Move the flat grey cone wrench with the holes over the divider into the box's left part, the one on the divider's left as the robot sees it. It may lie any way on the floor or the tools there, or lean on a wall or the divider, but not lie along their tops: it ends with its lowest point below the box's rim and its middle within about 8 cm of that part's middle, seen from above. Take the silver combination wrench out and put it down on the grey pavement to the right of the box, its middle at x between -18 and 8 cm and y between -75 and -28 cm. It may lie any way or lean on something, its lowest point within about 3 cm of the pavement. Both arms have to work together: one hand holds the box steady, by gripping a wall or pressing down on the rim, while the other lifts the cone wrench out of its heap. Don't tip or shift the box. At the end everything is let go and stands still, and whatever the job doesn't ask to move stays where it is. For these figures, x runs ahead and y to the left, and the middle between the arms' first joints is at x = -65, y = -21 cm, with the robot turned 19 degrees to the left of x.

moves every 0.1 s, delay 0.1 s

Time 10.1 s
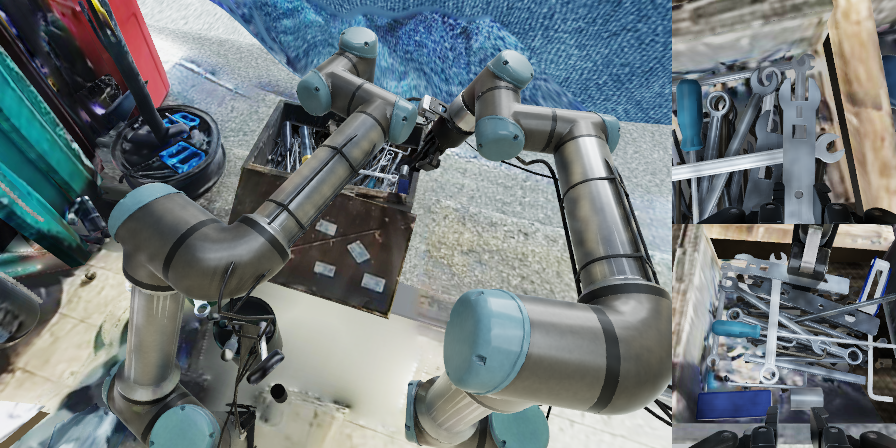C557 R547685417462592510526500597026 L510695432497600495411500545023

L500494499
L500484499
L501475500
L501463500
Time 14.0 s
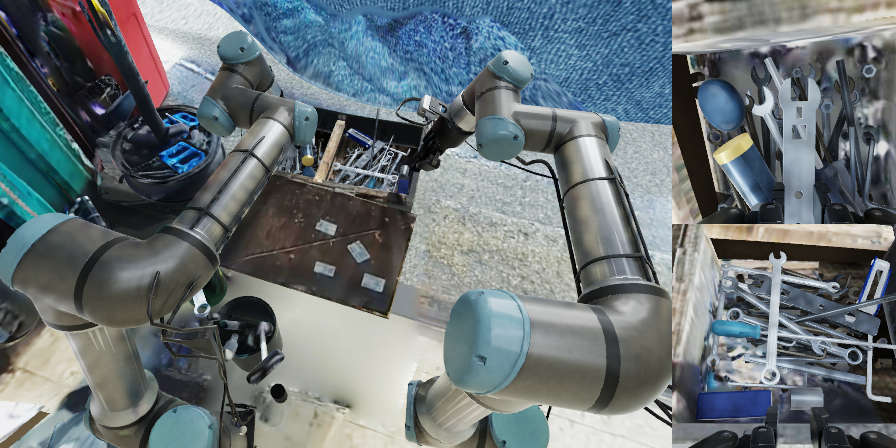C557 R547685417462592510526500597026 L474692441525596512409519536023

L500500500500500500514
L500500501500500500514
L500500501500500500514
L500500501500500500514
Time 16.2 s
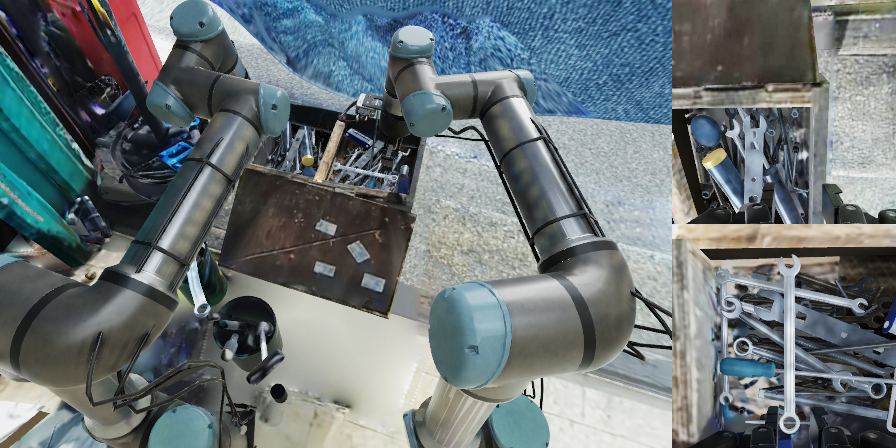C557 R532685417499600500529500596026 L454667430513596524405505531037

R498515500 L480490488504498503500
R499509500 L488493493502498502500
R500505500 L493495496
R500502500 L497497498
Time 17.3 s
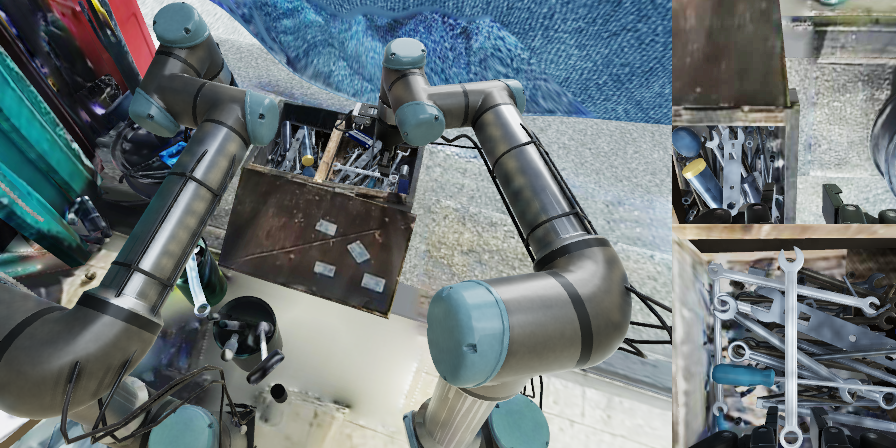C557 R531690417500600500529500596026 L447664426508596528404500528037

R500505499
R500511499
R500516499
R500517499
R500516499
R500514499
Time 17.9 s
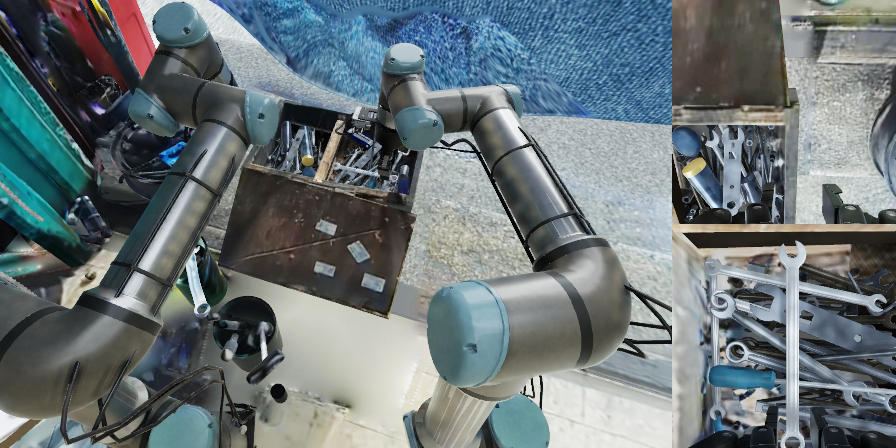C557 R531693416500600500529500596026 L447663426508596528404500528037

R500511499
R500508500
R500505500
R500503500500500500474
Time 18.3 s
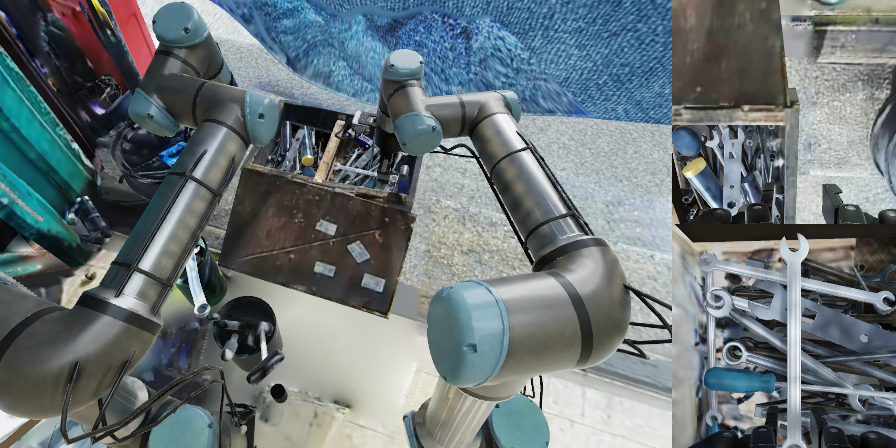C557 R531695416500600500529500596026 L447663426508596528404500528037

R500502500500500500474
R500501500500500500474
hold
R500501500500500500484
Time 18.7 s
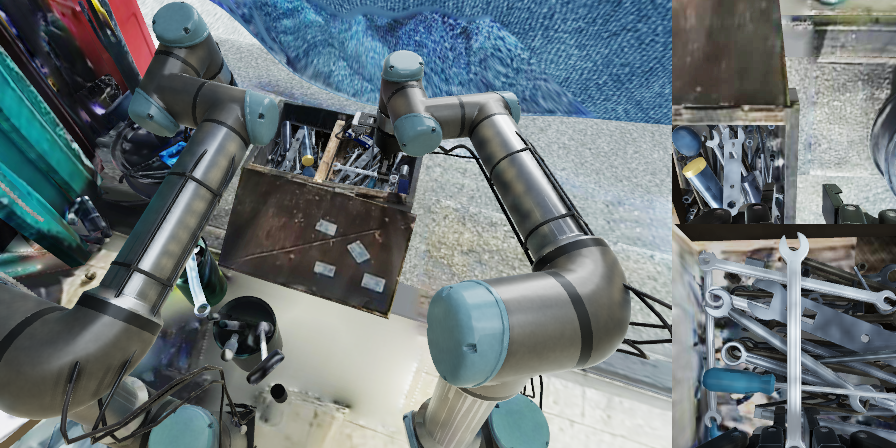C557 R531696416500600500529500596013 L447663426508596528404500528037

R500500500500500500490
R500500500500500500490
R500500500500500500490
R500496500
R500492500
R500482500
R500472500
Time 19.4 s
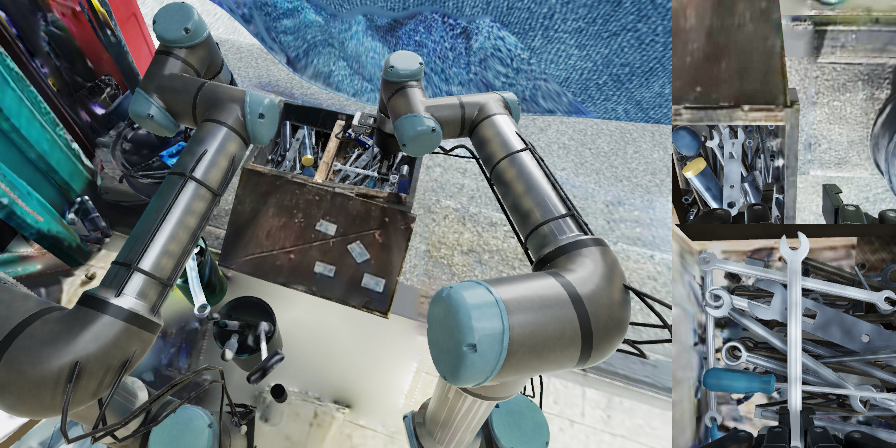C557 R531695416500600500529500596010 L447663426508596528404500528037

R503458500
R505447499
R527449494
R549455490500500499490
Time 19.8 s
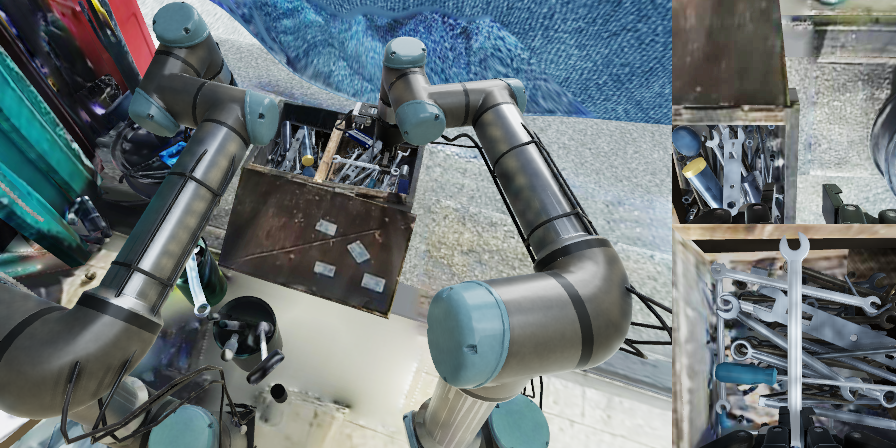C557 R531687416500600499529501596010 L447663426508596528404500528037

R572468485
R587479481
R597488478500500498490
R601494477
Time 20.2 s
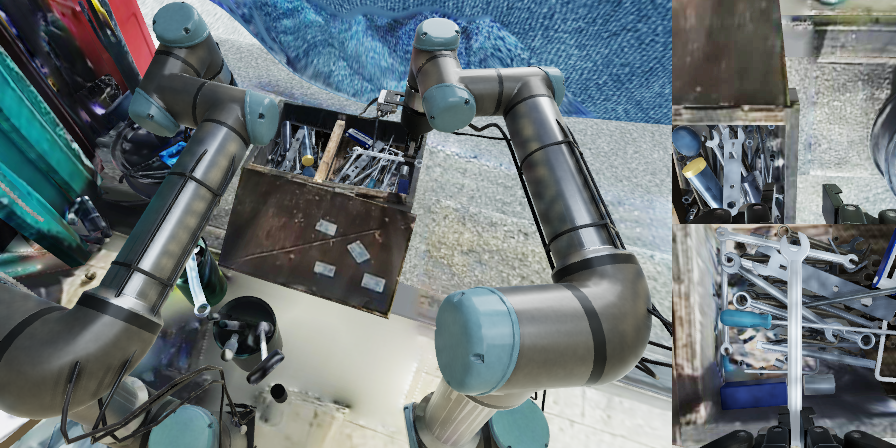C557 R546679414501600499529500596010 L447663426508596528404500528037

R604497476
R605498476
R604505476500500498490
R603512476
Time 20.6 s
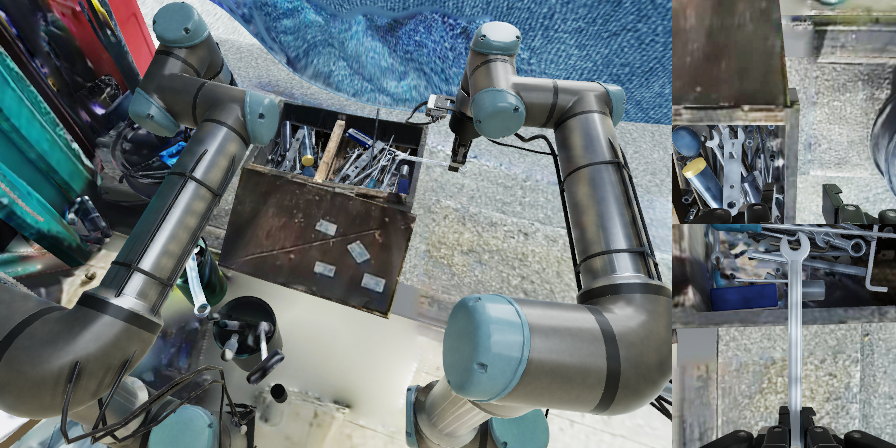C557 R571678409502600499529500596010 L447663426508596528404500528037

R594531478
R586547480
R567567484
R551582488
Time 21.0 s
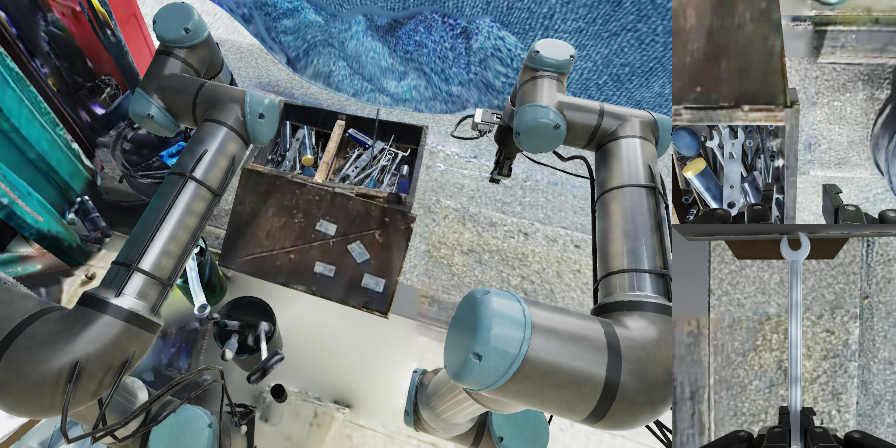C557 R594685405503600499529500596010 L447663426508596528404500528037

R533592491
R520599494
R511603496
R505605497
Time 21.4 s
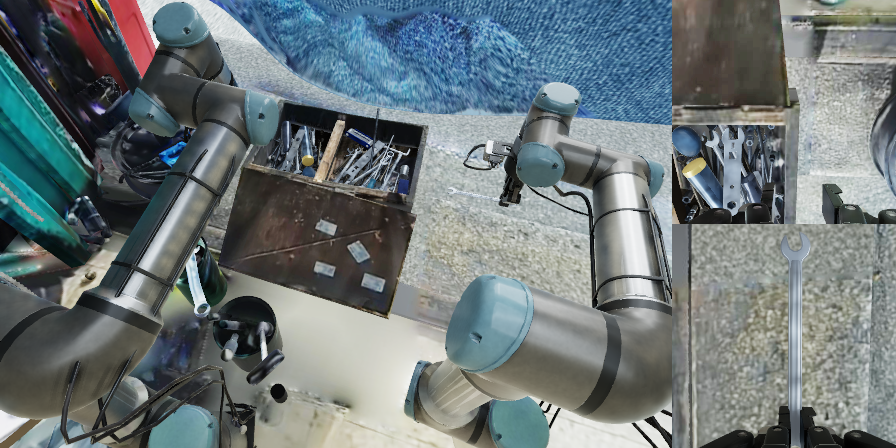C557 R604706403503600499529500596010 L447663426508596528404500528037

R503605498
R501605498
R501598499
R501591499
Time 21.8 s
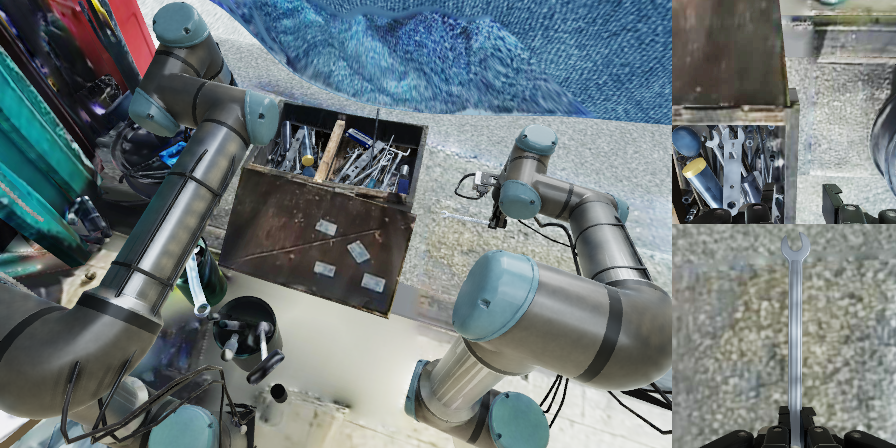C557 R605732403503600499529500596010 L447663426508596528404500528037

R501577499
R501566499
R501551499
R501539499
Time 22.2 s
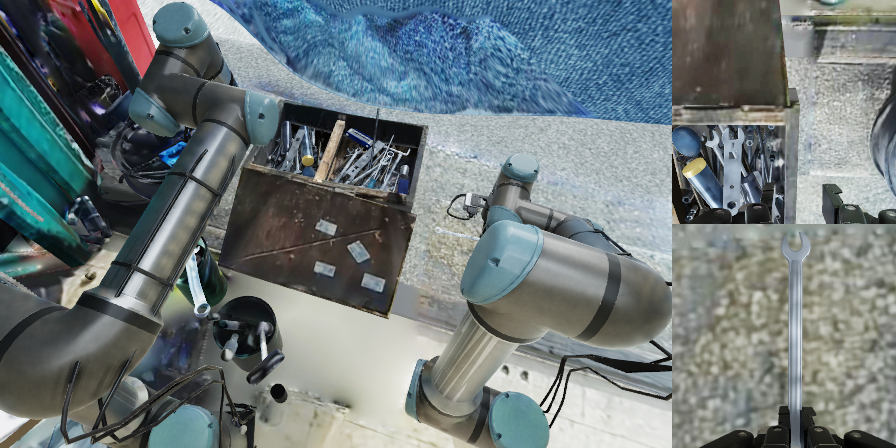C557 R605752402503600499529500596010 L447663426508596528404500528037

R501527499
R501518500
R501512500
R501508500
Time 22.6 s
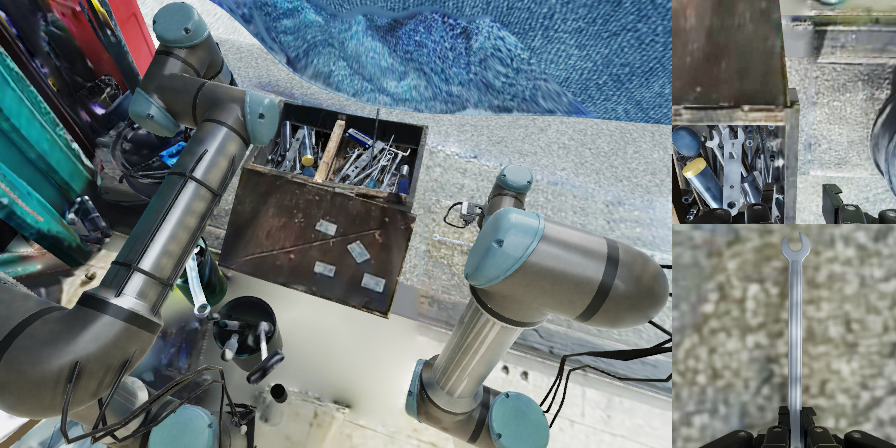C557 R605759402503600499529500596010 L447663426508596528404500528037

R501505500
R501502500
hold
hold
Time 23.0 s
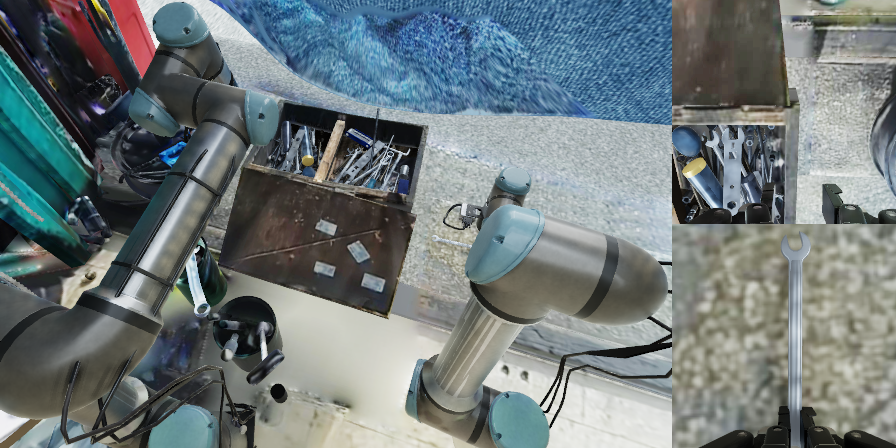C557 R605761402503600499529500596010 L447663426508596528404500528037

hold
R501500500499500499522
R501500501499500499522
R501500501499500499522
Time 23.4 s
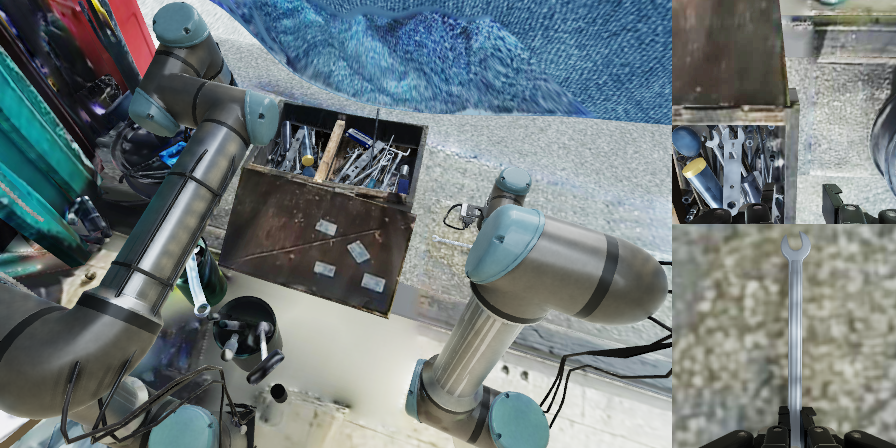C557 R605761402504600499529500596010 L447663426508596528404500528037

R500499501500500500522
R499495501500500500517
R499491500
R499480500
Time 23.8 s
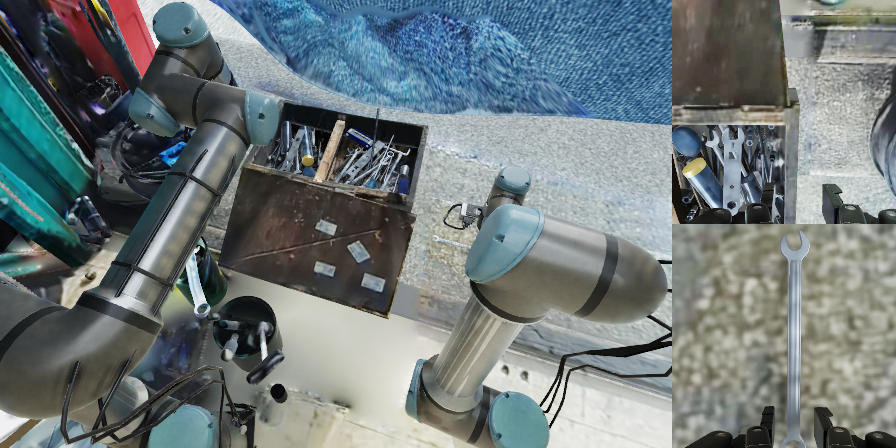C557 R605761402504600498529500596032 L447663426508596528404500528037

R499469501
R499456501
R499446501
R499440500
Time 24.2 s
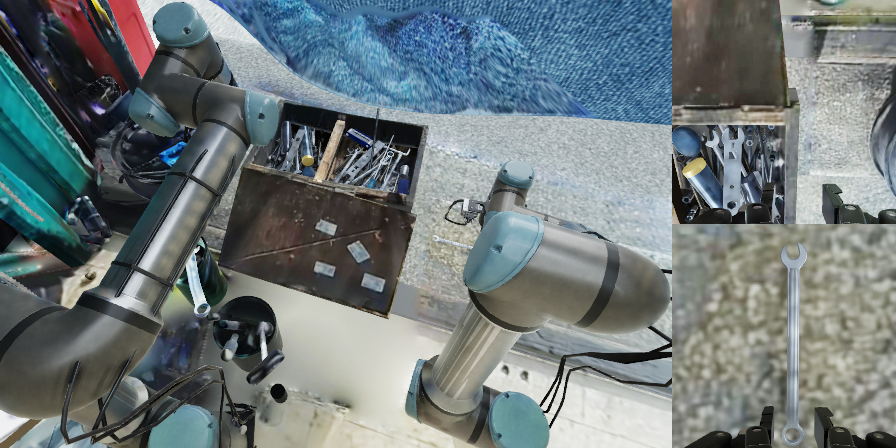C557 R605754402504600498529501596033 L447663426508596528404500528037

R499437500
R499442500
R499448500
R500460500
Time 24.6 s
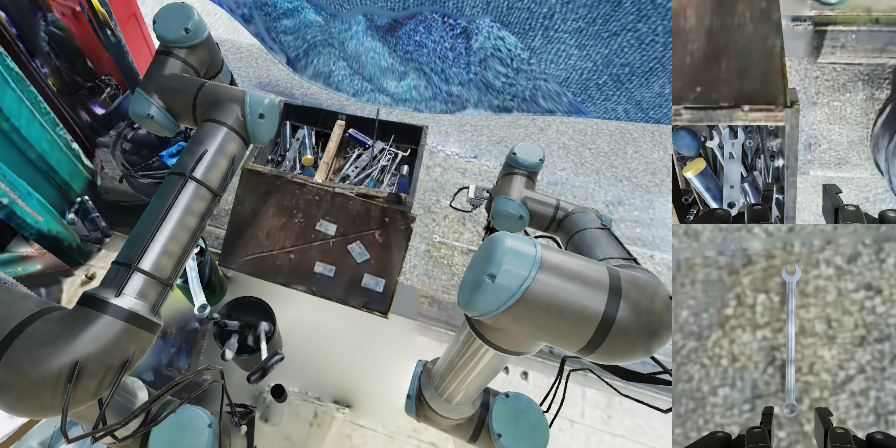C557 R605740402504600498529501596033 L447663426508596528404500528037

R500469500
R500480500
R500488500
R500493500
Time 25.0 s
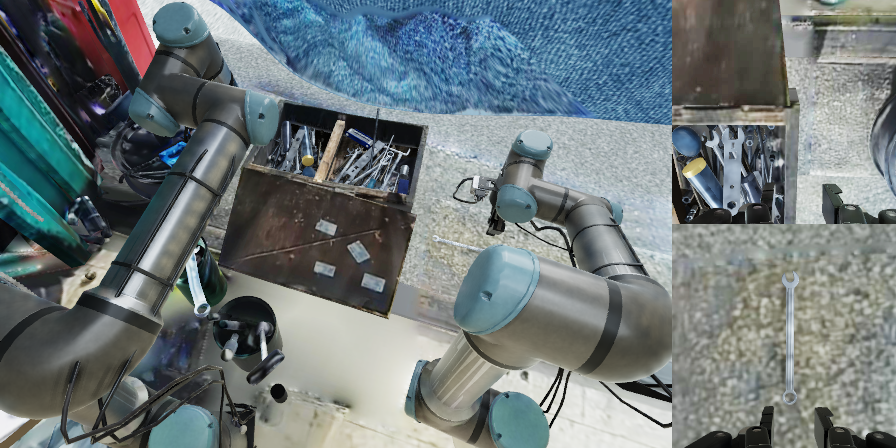C557 R605732402504600498529501596033 L447663426508596528404500528037

R500496500
R500498500
hold
hold
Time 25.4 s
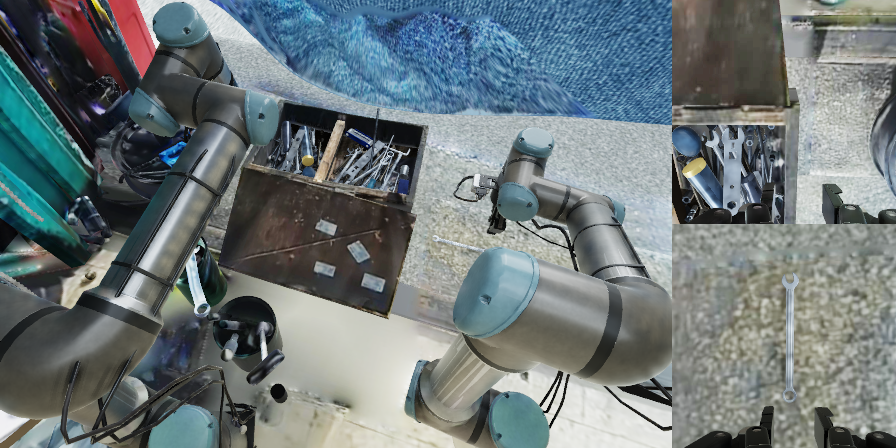C557 R605731402504600498529500596033 L447663426508596528404500528037

hold
hold
hold
hold
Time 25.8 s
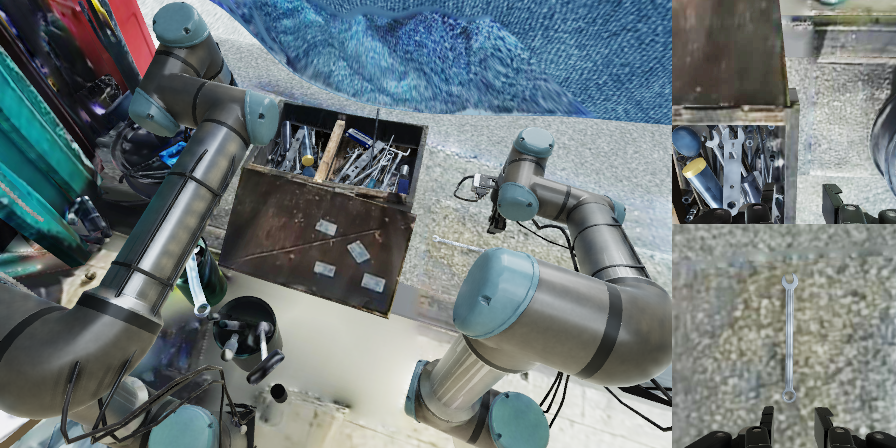C557 R605731402504600499529500596033 L447663426508596528404500528037

hold
hold
hold
hold
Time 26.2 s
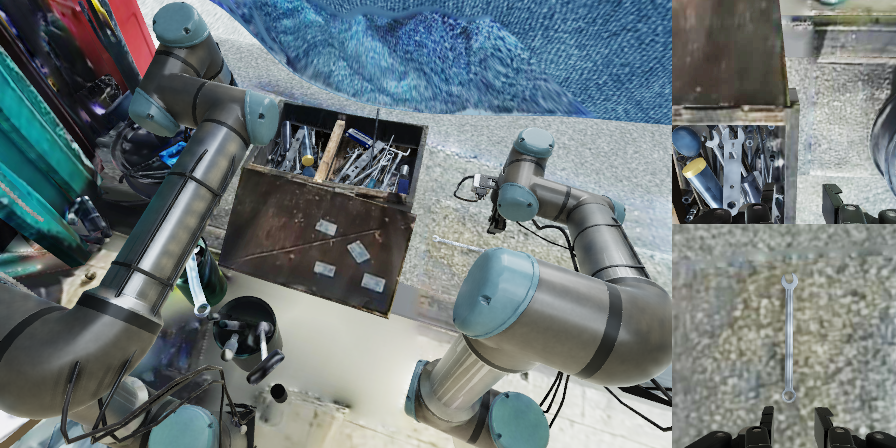C557 R605731402504600499529500596033 L447663426508596528404500528037

hold
hold
hold
hold
